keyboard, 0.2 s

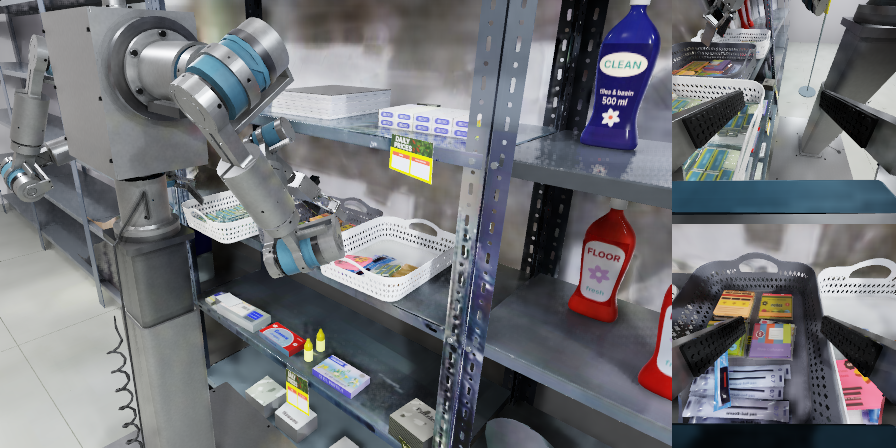R -6 455 1222, 50 67 56, 76 -2 -65, 92. L -415 439 1229, 69 45 -56, -63 0 -78, 93. Camera 551, 0 37 93, 100 -1 0

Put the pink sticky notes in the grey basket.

R> d15 r5 s34 k2 L> x1
